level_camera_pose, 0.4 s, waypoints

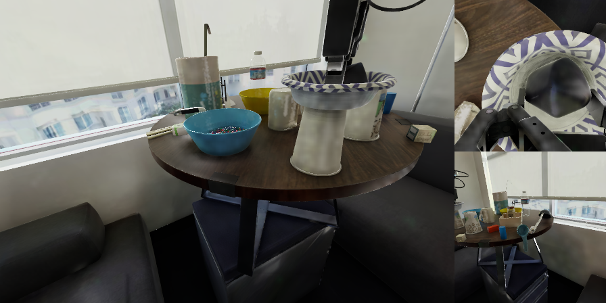R 163 51 294, 0 100 -1, -59 -1 -81, 68. Camera 196, -3 47 88, 100 7 0
R541513323500600499441499419068

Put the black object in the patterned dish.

R539512326500600500438500421028
